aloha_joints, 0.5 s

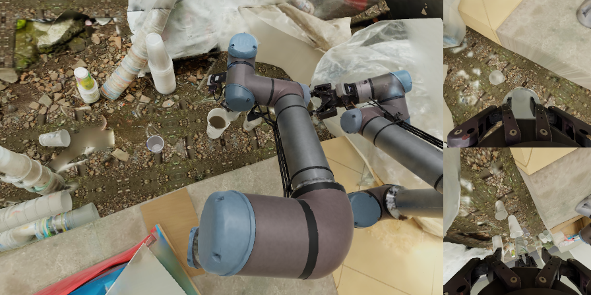R joints -98 -86 -134 -40 142 -54, 408 -167 364, 22 77 -59, -83 47 30, 87. L joints 66 -81 107 -113 -98 -52, 497 71 309, -11 -10 -99, -49 87 -4, 43. Camera 173 378 1125, 21 -24 -95, -33 -93 16
[1.148, -1.409, 1.875, -1.972, -1.715, -0.916, 0.49, -1.704, -1.503, -2.331, -0.699, 2.484, -0.950, 1.00]

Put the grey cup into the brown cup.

[1.148, -1.441, 1.942, -2.062, -1.579, -0.926, 0.95, -1.707, -1.500, -2.331, -0.701, 2.485, -0.955, 0.99]
